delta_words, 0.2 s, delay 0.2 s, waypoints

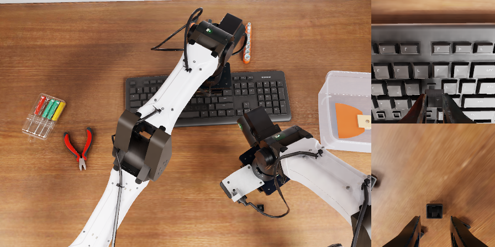R 175 862 201, -1 100 3, -58 -3 81, 27. L 62 852 422, 1 100 6, 100 -1 5, 15. Camera 897, 1 93 36, 100 -1 0

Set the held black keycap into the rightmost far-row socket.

R right 0 cw 1 close 1 L left 1 down 5 away 2 tipaway 1 tipleft 1 close 3
